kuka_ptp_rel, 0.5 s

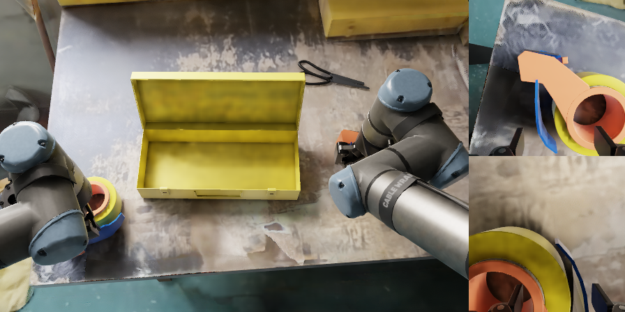R joints -71 -96 -129 -45 90 -154, 441 -296 42, 0 0 -100, 14 99 0, 70. L joints -73 -83 -132 -56 90 -87, 393 285 100, 0 1 -100, 97 23 0, 71. Camera 83 23 957, 42 -4 -91, -13 -99 -1

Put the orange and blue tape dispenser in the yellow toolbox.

R: PTP_REL {A1 -0.12, A2 0.02, A3 -0.07, A4 0.16, A5 0.30, A6 -0.12}
R: GRIP(29.5)
L: GRIP(70.4)
